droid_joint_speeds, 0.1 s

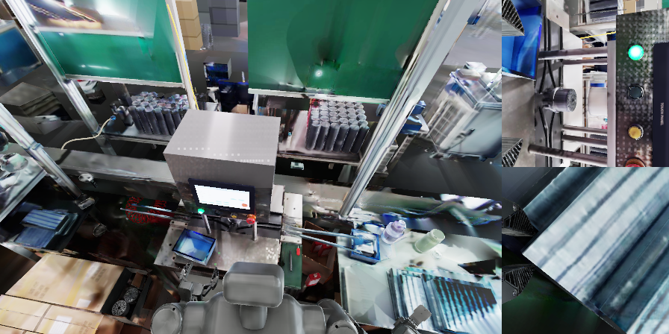R joints 51 -47 -23 -80 -86 13 -28, 91 -744 44, 17 -56 -81, -83 -53 18, 31. L joints 73 13 7 -149 10 -4 -1, 264 224 319, 95 -16 -26, -17 -99 0, 105. Camera -106 -2 1402, 66 3 -75, 3 -100 -1

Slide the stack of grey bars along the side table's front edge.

[0.02, 0.00, -0.01, -0.06, -0.01, 0.00, -0.04, 0.72, 0.00, 0.00, 0.00, 0.00, 0.00, 0.00, 0.00, 0.00]
